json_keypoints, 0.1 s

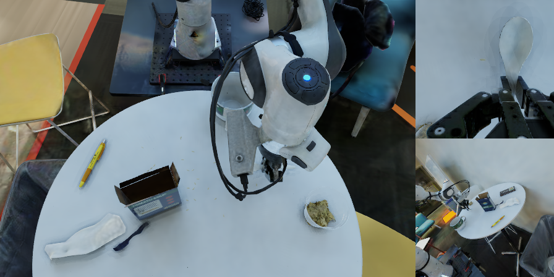R 548 184 43, 0 0 -100, -100 -3 0, 13. Camera 814 39 725, -45 0 -89, 0 100 0
{"arm": {"points": [548.0, 183.8, 163.2, 564.3, 184.3, 43.2, 531.6, 183.1, 43.2]}}

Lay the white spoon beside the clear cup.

{"arm": {"points": [549.0, 183.9, 163.7, 559.3, 184.2, 43.7, 538.9, 183.3, 43.7]}}
